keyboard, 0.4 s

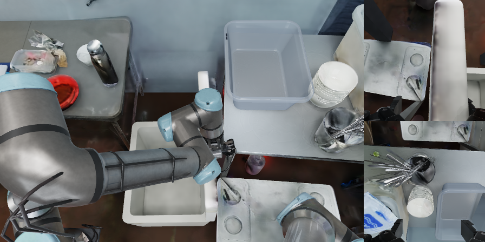R 474 510 349, 4 87 48, -100 1 5, 88. L 76 921 312, 10 96 -27, -99 8 -6, 87. Camera 1728, -4 89 46, 100 5 0

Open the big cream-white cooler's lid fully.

L> d5 j1
